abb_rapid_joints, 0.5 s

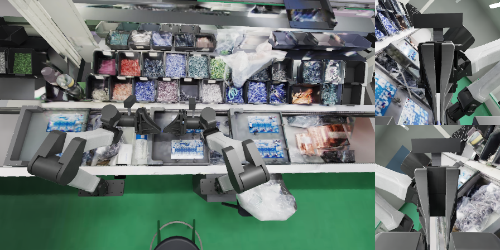R joints 19 95 31 59 -69 44, 237 -17 250, 4 100 -3, 67 -5 -74, 3. L joints -19 101 33 68 74 -46, 239 18 246, -4 -100 0, -69 3 72, 24. Camera 36 -67 956, 31 -6 -95, -1 -100 6
T_ROB_R: MoveAbsJ [19.2,94.8,31.3,59.4,-68.5,43.7], vmax, fine, tool0;
T_ROB_R: g_MoveTo 2.9;
T_ROB_L: MoveAbsJ [-18.6,100.9,33.3,67.7,73.8,-46.5], vmax, fine, tool0;
T_ROB_L: g_MoveTo 24.0;

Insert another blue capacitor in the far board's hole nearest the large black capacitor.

T_ROB_R: MoveAbsJ [23.9,91.6,35.1,43.3,-48.2,42.9], vmax, fine, tool0;
T_ROB_R: g_MoveTo 0.0;
T_ROB_L: MoveAbsJ [-14.0,93.1,35.7,41.8,75.2,-15.0], vmax, fine, tool0;
T_ROB_L: g_MoveTo 23.7;
